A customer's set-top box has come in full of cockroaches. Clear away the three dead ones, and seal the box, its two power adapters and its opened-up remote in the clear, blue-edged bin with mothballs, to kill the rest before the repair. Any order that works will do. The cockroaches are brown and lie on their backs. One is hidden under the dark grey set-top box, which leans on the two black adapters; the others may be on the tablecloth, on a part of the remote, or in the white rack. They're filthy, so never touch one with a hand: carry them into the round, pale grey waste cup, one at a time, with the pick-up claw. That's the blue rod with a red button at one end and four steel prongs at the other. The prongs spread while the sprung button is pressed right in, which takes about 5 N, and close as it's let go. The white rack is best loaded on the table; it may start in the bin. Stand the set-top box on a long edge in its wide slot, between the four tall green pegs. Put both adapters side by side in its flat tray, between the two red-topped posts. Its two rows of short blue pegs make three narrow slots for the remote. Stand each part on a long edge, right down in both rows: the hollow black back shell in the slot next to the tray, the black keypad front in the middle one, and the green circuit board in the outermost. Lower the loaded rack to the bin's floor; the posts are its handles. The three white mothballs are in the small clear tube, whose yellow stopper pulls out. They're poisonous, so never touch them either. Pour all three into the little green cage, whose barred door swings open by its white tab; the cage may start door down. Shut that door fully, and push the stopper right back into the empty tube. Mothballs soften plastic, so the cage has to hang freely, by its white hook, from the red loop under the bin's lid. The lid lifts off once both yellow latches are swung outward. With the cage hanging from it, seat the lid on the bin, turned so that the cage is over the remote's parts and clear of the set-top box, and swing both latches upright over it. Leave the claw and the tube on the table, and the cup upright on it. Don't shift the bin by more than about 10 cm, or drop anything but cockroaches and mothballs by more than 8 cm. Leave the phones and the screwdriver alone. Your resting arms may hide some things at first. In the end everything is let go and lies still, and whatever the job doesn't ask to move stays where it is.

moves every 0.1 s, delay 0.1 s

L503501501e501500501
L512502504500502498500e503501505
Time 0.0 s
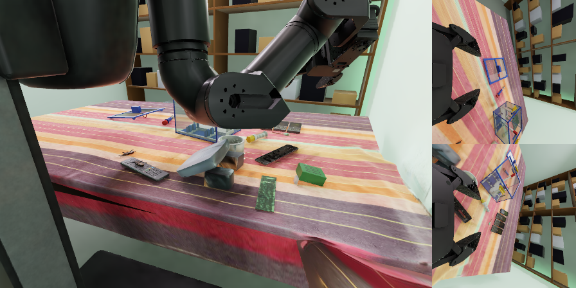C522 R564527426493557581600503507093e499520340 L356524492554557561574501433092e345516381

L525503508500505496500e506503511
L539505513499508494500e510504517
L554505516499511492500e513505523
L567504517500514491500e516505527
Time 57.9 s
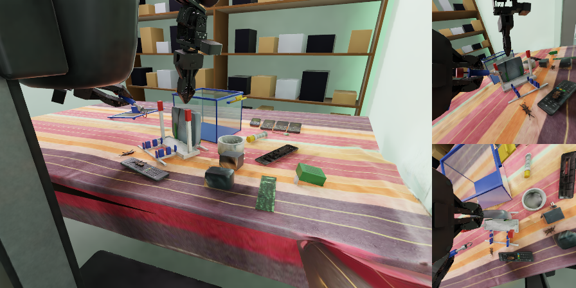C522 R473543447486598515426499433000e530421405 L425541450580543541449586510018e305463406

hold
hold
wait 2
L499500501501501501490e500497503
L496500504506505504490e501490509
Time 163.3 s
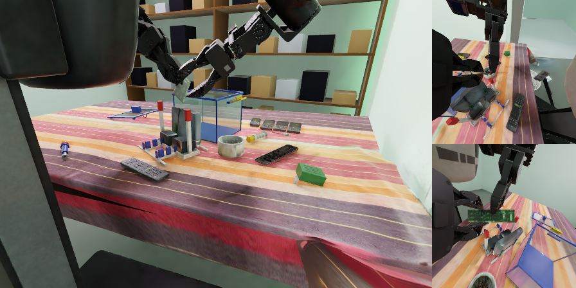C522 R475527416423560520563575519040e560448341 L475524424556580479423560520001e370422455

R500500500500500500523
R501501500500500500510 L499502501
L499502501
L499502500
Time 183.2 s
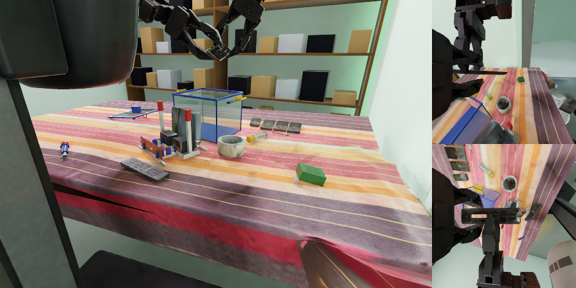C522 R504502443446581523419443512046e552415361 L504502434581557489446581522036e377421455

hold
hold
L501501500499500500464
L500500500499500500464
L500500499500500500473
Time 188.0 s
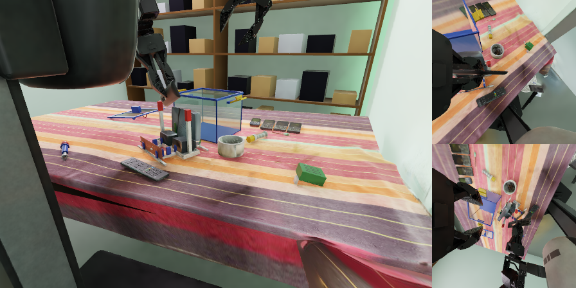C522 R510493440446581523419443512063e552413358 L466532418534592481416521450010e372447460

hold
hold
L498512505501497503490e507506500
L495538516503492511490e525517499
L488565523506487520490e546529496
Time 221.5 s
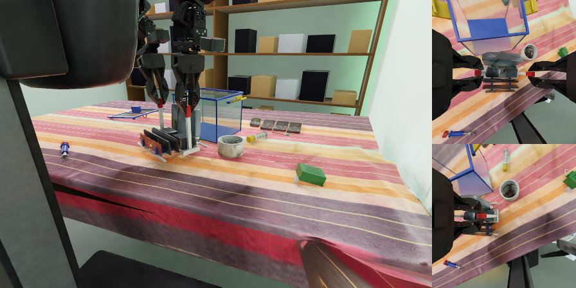C522 R478544421493600507425500434016e526409401 L451544452521595477426500433016e366436458

R500483502 L500483502
R500488501 L500488502
R500488501 L500487501
R500485501 L500485501
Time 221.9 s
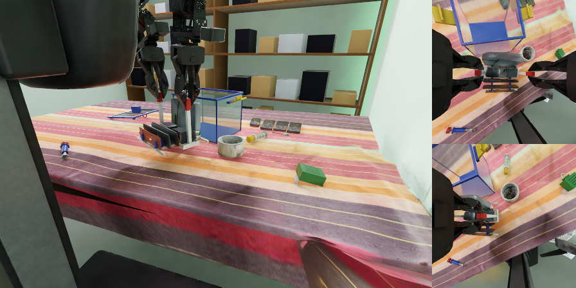C522 R478539421493600507425500434016e526405398 L451539453521595477426500433016e365433458

R500483501 L500482502
R500483502 L501482502
R500483501 L500482502
R501483501 L501482502
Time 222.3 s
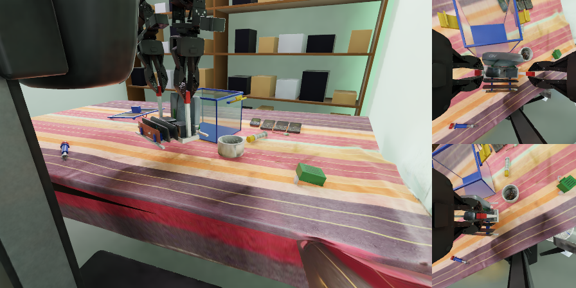C522 R478533421493600507425499434016e526401395 L451534452521595477426500433016e364430457

R501488502 L501487502
R500488501 L500487502
R500485500 L500485501
R500483501 L500482502
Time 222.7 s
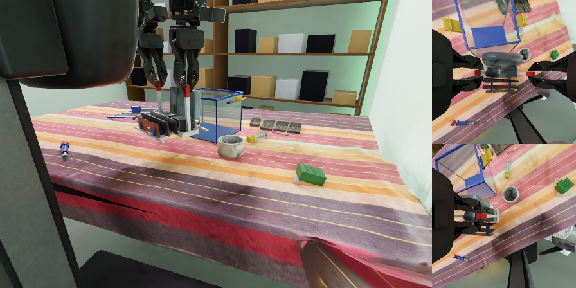C522 R478529421493600507425499434016e526398391 L451529452521595476426500433016e363427456

R500483502 L500482502
R500483501 L500482502
R501483501 L501482502
R501488502 L501487502
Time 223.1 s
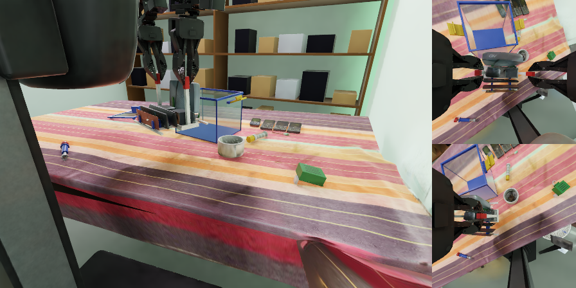C522 R478522421493600507425499434016e525394387 L451522452521595476425500433016e362424455

R500488502 L500487502
R500485501 L500485501
R500483501 L501482502
R500483502 L501482502
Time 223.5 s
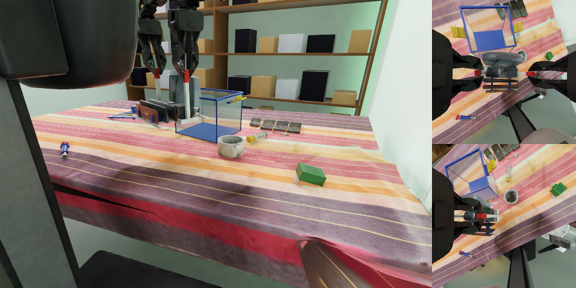C522 R478518421493600507425499434016e525392384 L451518452521595476425500433016e361422454

R500483501 L500482502
R500483502 L500481502
R500487502 L500486502
R501488502 L501487503
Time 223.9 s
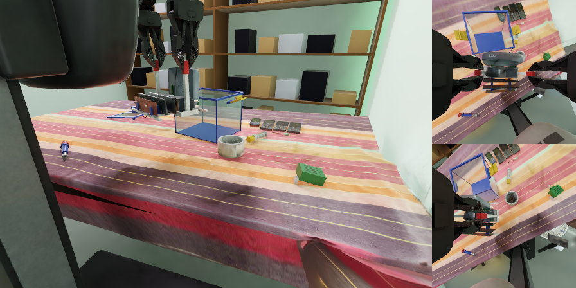C522 R478512421493600507425500434016e525389380 L450512452521595477425500433016e360419453

R502486502 L501485502
R502483504 L502482504
R502484504 L502483504
R503485506501499499490 L503484506
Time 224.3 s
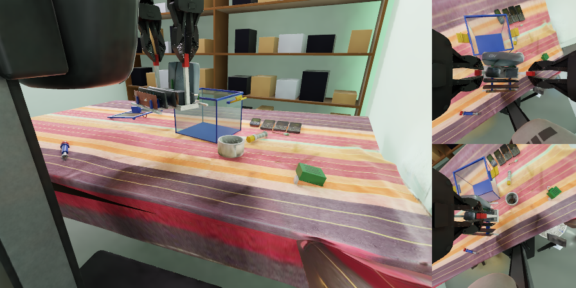C522 R478507421493600507425499434016e524388377 L451507453521595476425500433016e359417452

R504485507 L503484507
R505485508501498500490 L504484508501499500490
R504489506 L504488506
R505492508 L505491508501498500490
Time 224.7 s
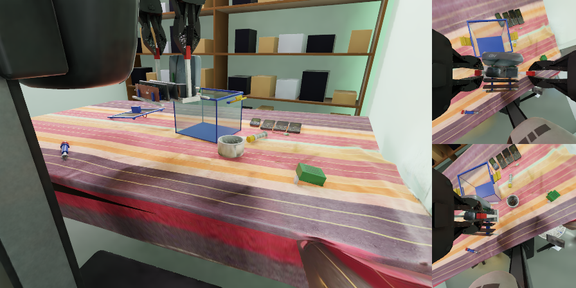C522 R480502424493600507426500432016e524387375 L452502455521595477426500433016e360415451

R507493510501499500490 L506492510
R506493511 L505492510
R506496511500499500490 L506495510501498500490
R508498512500498499490 L507497511
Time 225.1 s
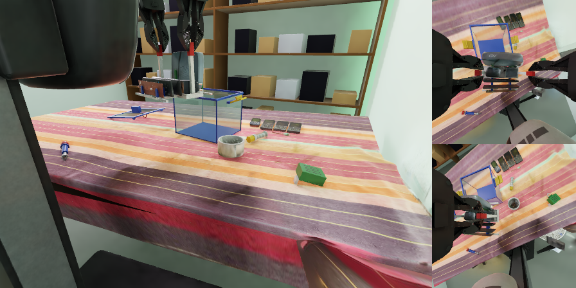C522 R482500427493599508427500431016e525388375 L454500458521595477427500431016e362415451

R509499513 L508498512500498500490
R508499512500498500490 L507498511
R508499512 L507498511500498500490
R508499511500498500490 L507497510
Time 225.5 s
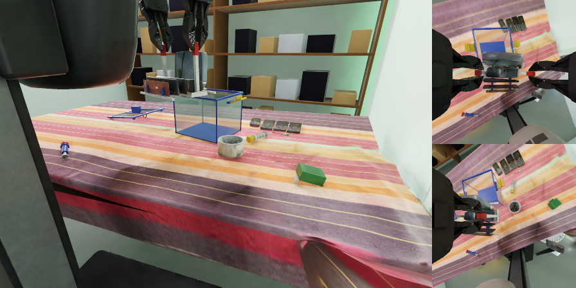C522 R486500433493599507429500429016e526390378 L456500463522595478429500429016e365415452

R508499511 L507497510
R508499512500498500490 L507498511500499499490
R508499512 L508498511500498499490
R508499512500499500490 L508498511
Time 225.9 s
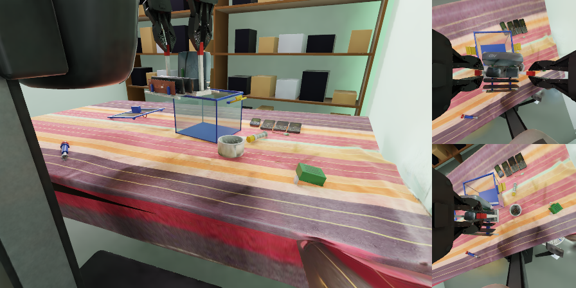C522 R488500437493599507431500428016e527391380 L458500466522595478430500428016e367416453

R508499512500499500490 L508497511501498500490
R508499512501498500490 L507497510
R508499512 L507497510500499500490
R508498512500499500490 L508497511500499500490
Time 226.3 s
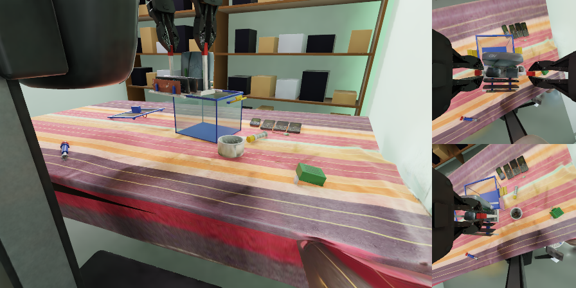C522 R491500442492599507432500426016e528393382 L461500470523595479432500426016e370417453

R508498513500498499490 L508498511500498500490
R508499513 L508498511
R508499513 L508498511500498500490
R508499512500498500490 L507497510
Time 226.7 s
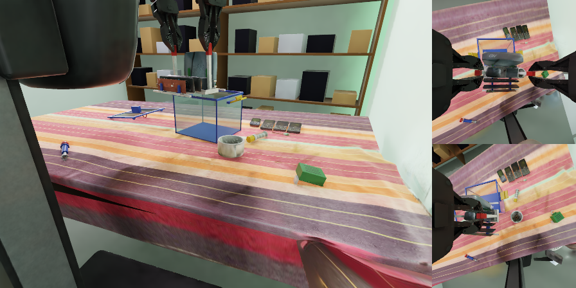C522 R495500447492599507434500425016e529395384 L463500474523595479434500425016e373418454

R508498512 L507497510500499499490
R508499512501498500490 L507497511500499499490
R508499513 L508497511501498500490
R508499513500499500490 L508497511
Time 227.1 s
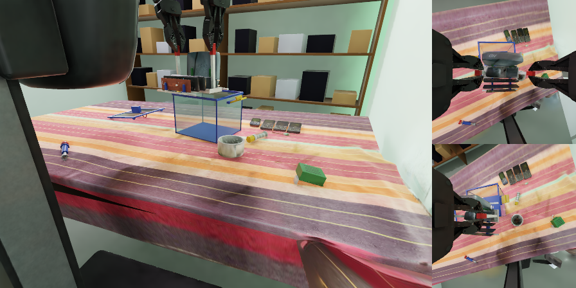C522 R498500451492599507436500423016e529396386 L466500478524595480435500424016e376419455

R508499513500499500490 L508497511500498500490
R508499512 L507497510
R508499512500498500490 L508497510500498499490
R509499513 L508497511
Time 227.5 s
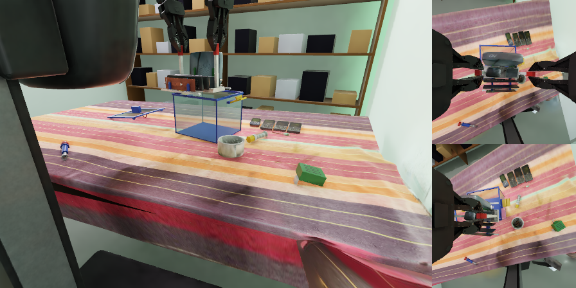C522 R501500456492599506437500422016e529397388 L468500483524595480437500422016e380420455

R509499513500498499490 L508497511500499500490
R508499512 L508497511500498500490
R509499513 L508498511
R508499511500499500490 L507498510
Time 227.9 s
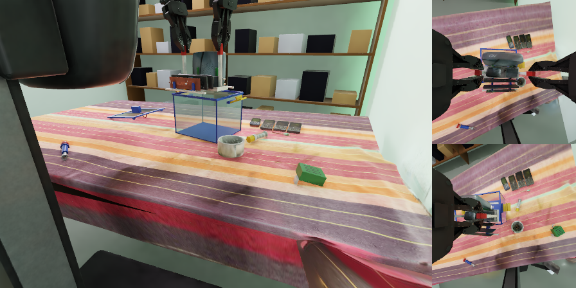C522 R504500461492600506439500421016e528398390 L471500487524595481439500421016e384422455

R508499511501498500490 L507497509501499499490
R507499511 L507497509501498500490
R506499510 L506497509
R506498509500499500490 L506497508e506508502
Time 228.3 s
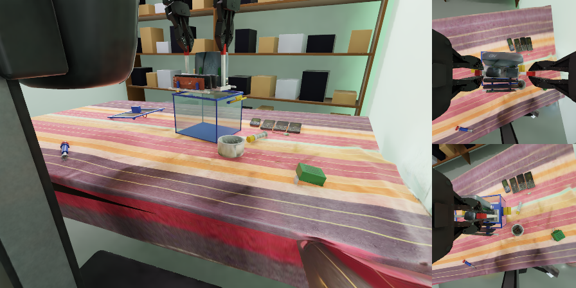C522 R507500465492599506441500419016e527400391 L473500490525595482441500420016e387423455

R505498508 L505498507500499499490e505509502
R506499507 L506498506
R504499507500499500490 L505497506
R504498507 L504496505500499500490
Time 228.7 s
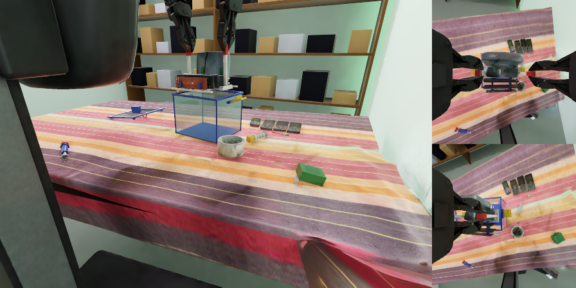C522 R508500468491599506442500419016e527400393 L475501493525595482442500419016e389426455

R504498506 L504497505
R504499505 L504497504
R503499504 L504497503
R503499504500499499490 L503498503500499500490
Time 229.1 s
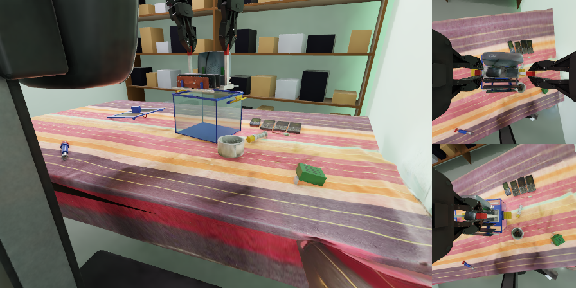C522 R510500470491599506442500418016e526401394 L476500495525595482442500418016e392427455

R503500504 L503499503e501506501
R503501504 L503499503e501507502
R503501504 L504498503
R503500504 L504498503
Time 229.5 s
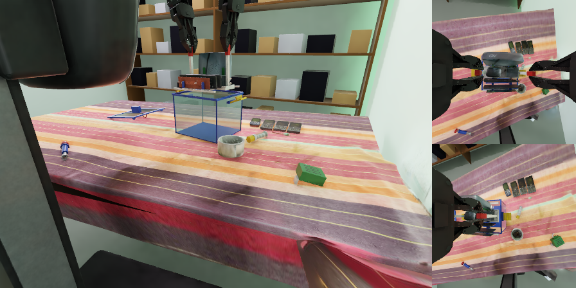C522 R511500472492600505443500418016e526402395 L476501496525595482443500418016e393429456

R503500504501499500490 L504498503500499499490
R503500504 L503498503
R503500505 L503498503
R503500505 L503498503
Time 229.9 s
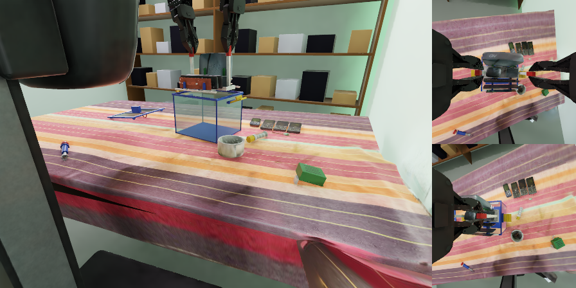C522 R511501473492599506444500417016e526402396 L477502497525595482444500417016e394430455

R502499503 L503498502
R502499501 L502497501
R501498501 L501497500
R500498501 L501496500
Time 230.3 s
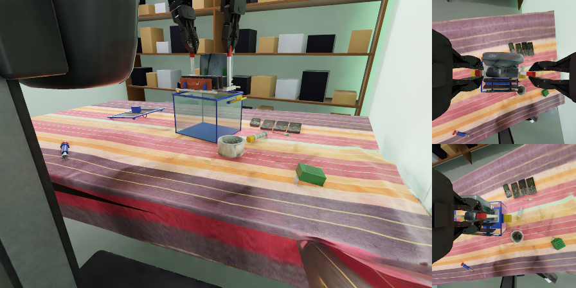C522 R512501474491599506444500417016e526403396 L478502498525595482444500417016e395431455

R501498501 L501496500
R501498501 L501496500
R501498501 L501496500
R501498501 L501496500
R501498501 L501497500
L501497500
L501498500
L501498500
L501498500
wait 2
R501506500500499501490 L501503499501499501490
R501512499500499502490 L502507498501499502490
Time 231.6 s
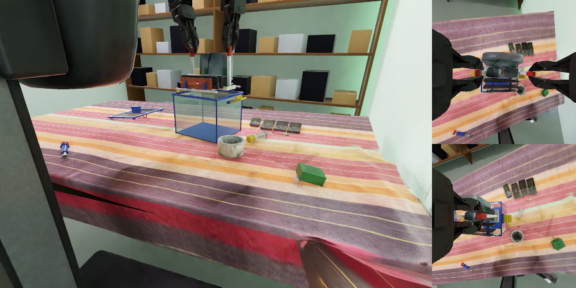C522 R512501474491599506444500417016e526403396 L478502498525595483444500417016e395431455

R501512498 L502507498
R500510497 L501508498
R499510499 L500509499
R498512498 L500510499
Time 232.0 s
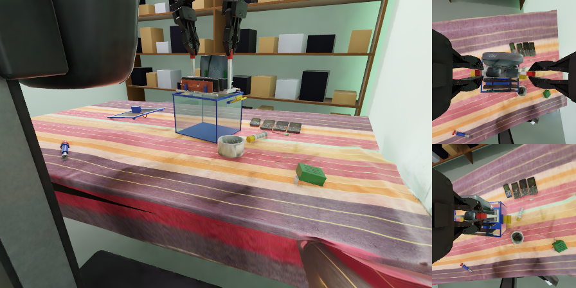C522 R513505474490599507444500417016e527405396 L478504498524596484445500417016e396431455

R498512498 L500510499
R498514498 L500513499
R498516498 L500515499e499513503
R498518498 L500517498e498515503
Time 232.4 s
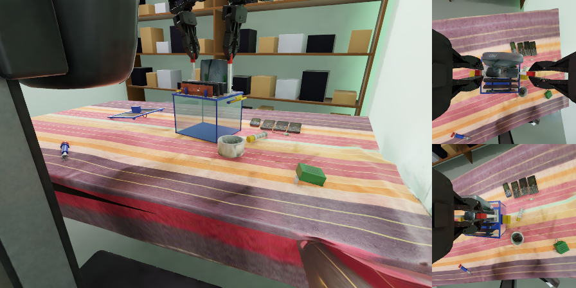C522 R513509474490599507444500417016e528406397 L478508498524596484444500417016e396433456

R498517498 L501516498
R498517499 L500516498
R498516499 L500515499
R498517499 L500516499
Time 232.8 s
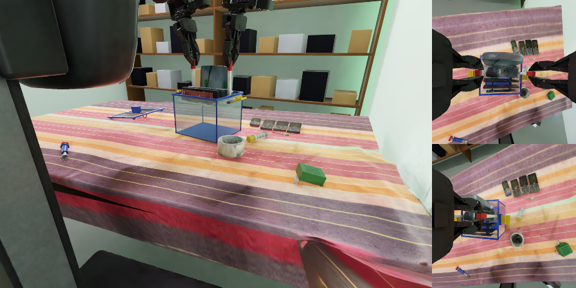C522 R513515474490599507445500417016e528409399 L478514497524596484445500417016e396438456

R498517498 L500516499
R498517498 L500517499
R499517499 L500516499
R498517499 L500517499
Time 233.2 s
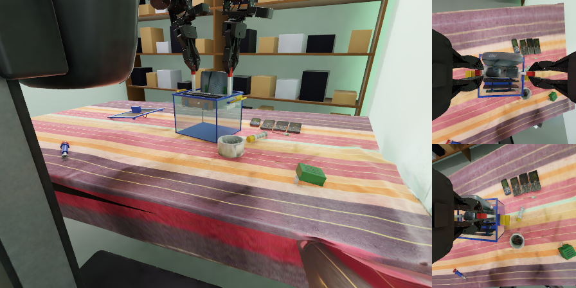C522 R513521474490599507445500417016e529412401 L478520497524596484445500417016e396441457

R499517499 L500517499
R499517498 L500517499
R498517498 L500517499
R498517499 L500517499e500515500
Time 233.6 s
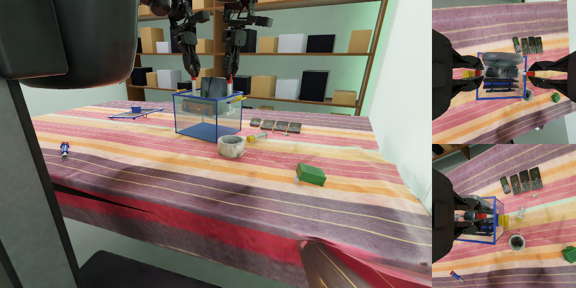C522 R513527474490599507445500417016e529415402 L478526497524596484444500417016e397444457

R498517499 L499517499e500516500
R498517498 L500516498
R498516499 L500516499
R499510499 L500510500
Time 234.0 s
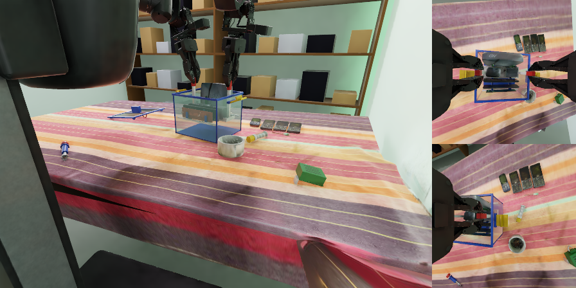C522 R513533474490599506445500417016e529418404 L478532497524596484444500417016e397449457

R499510499 L500509499
R499511500 L500511500
R499513499 L500513499
R499512498 L500512499
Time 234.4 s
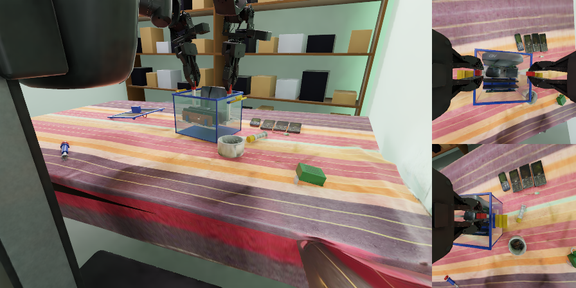C522 R513536474490599507445500417016e529420405 L478536497524596484445500417016e398451456

R499511499 L500511499
R499511499 L500511499
R499510499 L500510499
R499509499 L500508499
